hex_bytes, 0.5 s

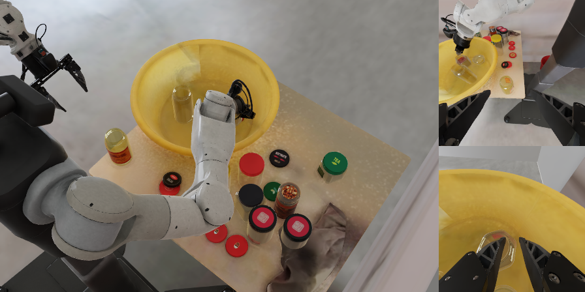R 69 1152 861, 33 71 63, 88 0 -47, 28. L -410 970 755, 54 74 -40, -59 0 -81, 81. Camera 1248, 0 85 52, 100 0 0

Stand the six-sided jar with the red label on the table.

7E280481B7F78067FEFFF800800800800800800006
